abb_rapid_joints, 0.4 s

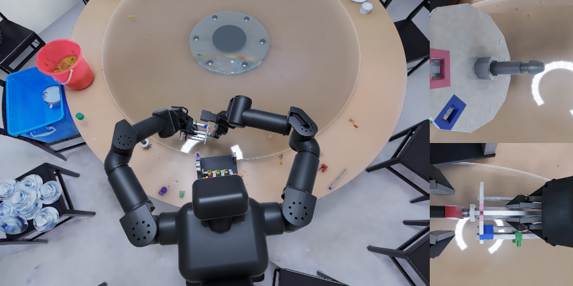R joints -84 -29 91 -96 -66 64 16, 459 -24 159, 9 32 -94, 96 -26 0, 49. L joints -93 29 -124 -76 -135 -8 48, 491 93 107, -11 -41 -90, 96 -27 0, 20. Camera 10 4 1258, 33 -1 -94, -9 -100 -2
T_ROB_R: MoveAbsJ [-84.0,-29.2,91.4,-96.4,-65.6,63.7,15.6], vmax, fine, tool0;
T_ROB_R: g_MoveTo 49.0;
T_ROB_L: MoveAbsJ [-93.5,29.2,-124.1,-75.9,-135.5,-8.2,47.8], vmax, fine, tool0;
T_ROB_L: g_MoveTo 20.1;

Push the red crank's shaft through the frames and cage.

T_ROB_R: MoveAbsJ [-83.4,-28.5,91.7,-95.5,-65.2,63.2,15.5], vmax, fine, tool0;
T_ROB_R: g_MoveTo 50.4;
T_ROB_L: g_MoveTo 0.0;
